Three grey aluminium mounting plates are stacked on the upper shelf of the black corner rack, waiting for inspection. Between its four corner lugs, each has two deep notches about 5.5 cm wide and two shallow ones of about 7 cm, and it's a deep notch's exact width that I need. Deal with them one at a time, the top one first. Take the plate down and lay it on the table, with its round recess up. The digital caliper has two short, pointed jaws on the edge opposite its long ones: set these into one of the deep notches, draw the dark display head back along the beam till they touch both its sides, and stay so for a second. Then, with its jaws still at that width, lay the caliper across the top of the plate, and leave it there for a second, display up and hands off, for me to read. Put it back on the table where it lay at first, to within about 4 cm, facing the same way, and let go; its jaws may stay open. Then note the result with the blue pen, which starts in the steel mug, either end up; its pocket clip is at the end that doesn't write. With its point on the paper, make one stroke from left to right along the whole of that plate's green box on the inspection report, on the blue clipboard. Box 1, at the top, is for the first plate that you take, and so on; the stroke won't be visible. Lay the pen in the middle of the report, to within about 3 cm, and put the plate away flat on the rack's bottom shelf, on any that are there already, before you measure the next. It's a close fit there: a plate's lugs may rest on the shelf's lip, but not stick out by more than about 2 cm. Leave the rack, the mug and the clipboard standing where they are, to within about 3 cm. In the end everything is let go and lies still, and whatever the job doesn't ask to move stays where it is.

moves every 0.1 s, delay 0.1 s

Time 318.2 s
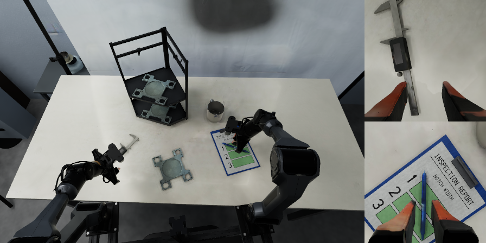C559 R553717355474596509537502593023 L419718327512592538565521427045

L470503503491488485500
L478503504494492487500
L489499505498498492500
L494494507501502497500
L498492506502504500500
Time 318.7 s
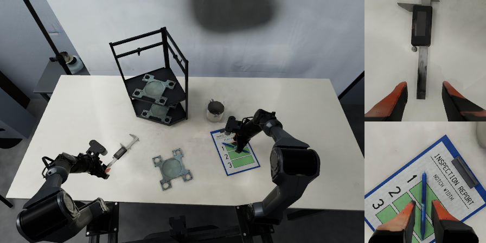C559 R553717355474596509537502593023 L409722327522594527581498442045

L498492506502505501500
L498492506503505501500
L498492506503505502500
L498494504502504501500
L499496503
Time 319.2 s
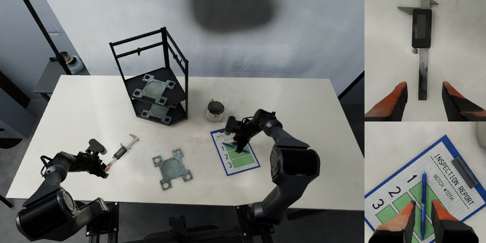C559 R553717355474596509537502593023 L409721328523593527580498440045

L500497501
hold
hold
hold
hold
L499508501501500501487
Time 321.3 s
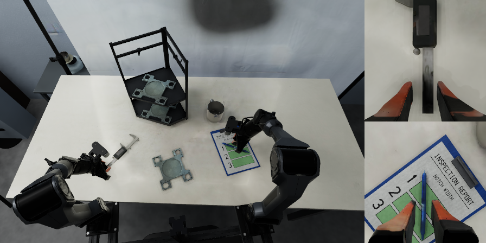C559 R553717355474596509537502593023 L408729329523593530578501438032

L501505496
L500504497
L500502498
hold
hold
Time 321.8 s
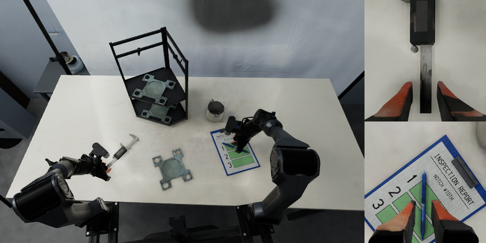C559 R553717355474596509537502593023 L408731328523593529578500438032

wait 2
L500500500500500500468
L500500500500500500468
L500500500500500500483
L500500500500500500486
L499500500500500500486
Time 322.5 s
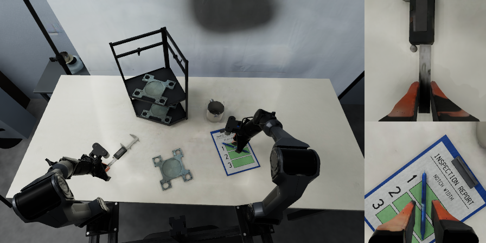C559 R553717355474596509537502593023 L408731328523593529578500438014

L500500500500500500486
L500495500
L500490500
L500484500
L500479502
L500482503
L500488503
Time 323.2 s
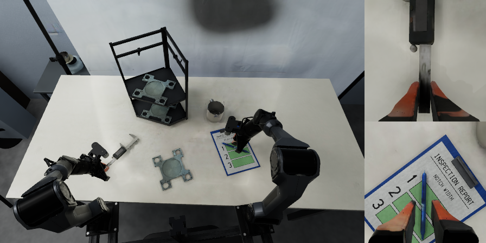C559 R553717355474596509537502593023 L408727327523593528578500438014

L500493503
L499494504
L499494504
L499495503
L499497502
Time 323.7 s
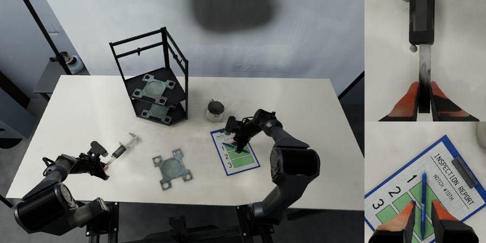C559 R553717355474596509537502593023 L408726328523593528578500438014

hold
hold
hold
hold
R488499500500497502540 L510500505500506500490
R477498499500493503540 L520500510500512500490
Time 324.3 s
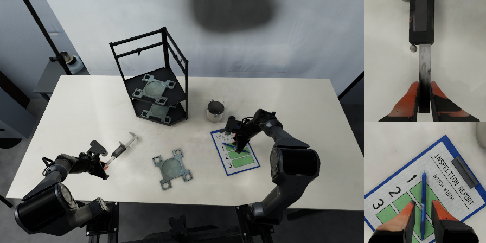C559 R553717355474596509537502593031 L408725328523593529578500437014

R455496497500486506540 L531501515500519500490
R437495495499480509523 L538503517499522500490
R425495494498477511510 L540503519499524500490
R420495493498476511500 L540503521500524501490
R418495492499476512500 L536504519500521501490
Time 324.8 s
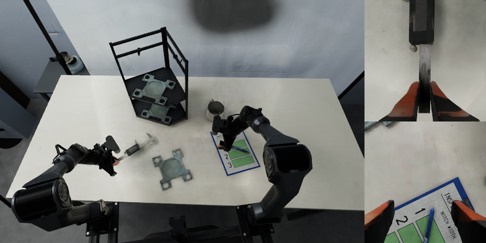C559 R533715356464593504516503599079 L422725334530593521557500418014

R418495491499476512500 L532505517500519501490
R419495491499477513500 L521509511500513501490
R419495491499477513500 L512513506501508501490
R422496491500479513500 L505515503501504500490
R425497490500480513500 L502516502
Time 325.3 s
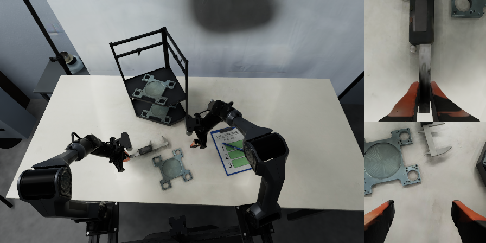C559 R503712356451587492487501599079 L432726338534593513540499408014

R435508490497483511500 L501513500
R444518491495486509500 L500509499
R458526491494490506500 L500506498
R469529492494493504500 L500505497
R482520493496496503500 L500505497
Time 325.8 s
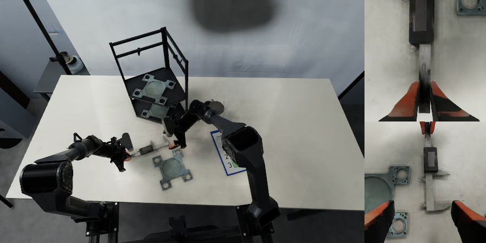C559 R476718355442579479465500594079 L432729340534593515539501408014

R490510494497497502500 L500505497
R495503495 L500504498
R496500496 L500502499
R496501495
R496501495
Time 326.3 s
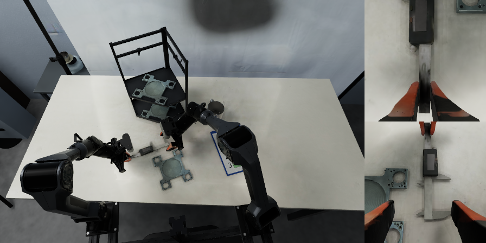C559 R474721355441577476463501593079 L432730339534593514539500408014

R497501496
R499501497
R499501498
hold
hold
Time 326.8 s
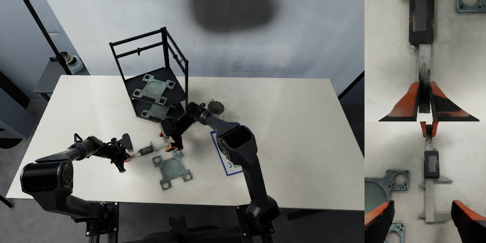C559 R473721354441577475462502593079 L432730339534593514539500408014

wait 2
R491502498500500500466
R482503496500500500466
R470505493500500500480
R463507491
R461508492500501499500
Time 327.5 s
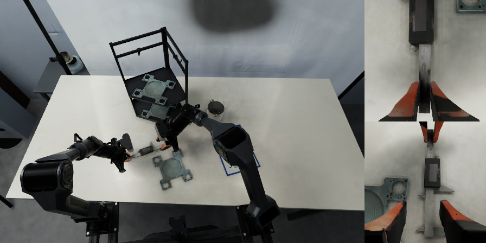C559 R468722352441576473460502592047 L432730339534593514539500408014

R462508494
R473508498
R484509501
R494511505
R498512507502502499500
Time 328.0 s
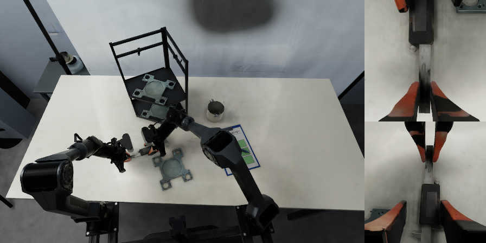C559 R454725348442576471458503591047 L432730339534593514539500408014

R499509507
R499505506
R499501505
R499500506502502501500
R499500505
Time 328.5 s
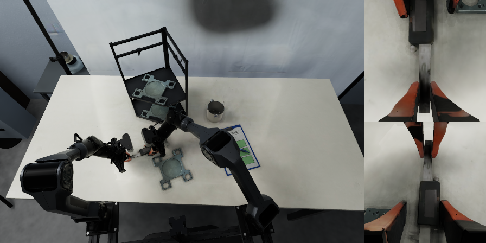C559 R454729348443577471459504591047 L432730339534593514539500408014

R499500505
R500500504
hold
hold
hold
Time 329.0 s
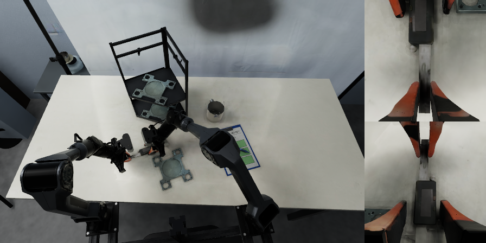C559 R453729349442577473460502592047 L432730339534593514539500408014

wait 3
R501500501
R500502501
R500502501
hold
hold
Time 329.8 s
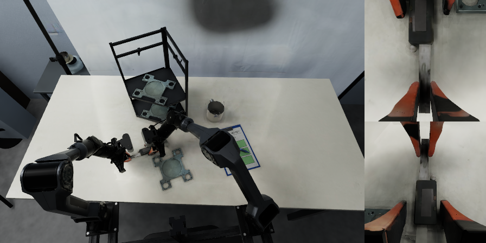C559 R454729349442577473460502592047 L432730339534593514539500408014

hold
R501501500500500499471
R501501500500500499471
R501501500500500500485
R501501499500500499489
R501501499500500499489
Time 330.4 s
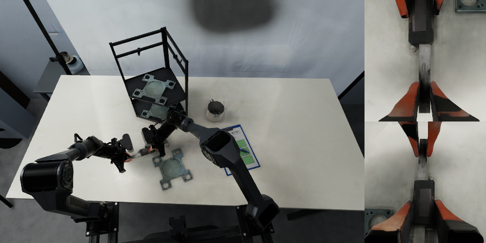C559 R453729349442577474461502592029 L432730339534593514538500408014

R501501499500500499489
R508501501 L499500499
R514502503 L498500498
R520503505 L497500497500501500490
R524503508500501500490 L496500497
R521503504 L498500494
R516503498 L499500492
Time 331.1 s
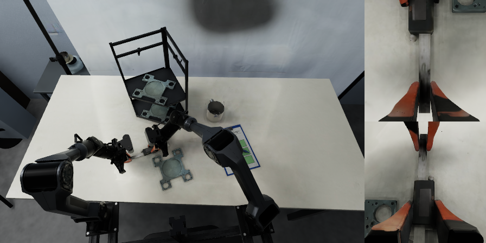C559 R458729350441577474462502592029 L432731338534593513537500407014

R513503492 L502500487
R512503488 L504499484
R511503488 L505499485
R509503489 L505499487
R506503494 L503499492
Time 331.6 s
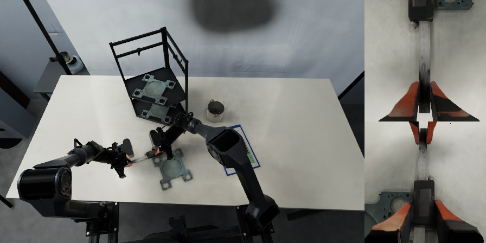C559 R462729346441576474462502592029 L433731333535593513537499407014

R503503497 L501499496
R500502499 L502499500
R499502499 L505499501
R497502498 L508499503
R495502497 L510499504
